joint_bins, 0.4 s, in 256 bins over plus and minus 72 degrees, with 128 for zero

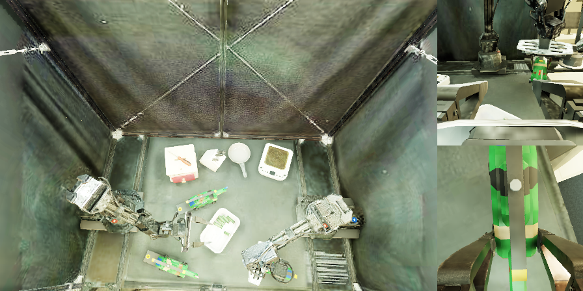R joints 28 15 9 17 85 -137, -216 -192 123, -10 -43 -90, -95 30 -4, 44. L joints -25 1 54 -31 -54 18, -107 35 198, -2 -100 -10, -100 2 -1, 62. Camera -216 -3 1244, 43 1 -90, 3 -100 0

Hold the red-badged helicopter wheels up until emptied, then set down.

121 121 134 134 121 148 0 128 128 128 128 128 128 255
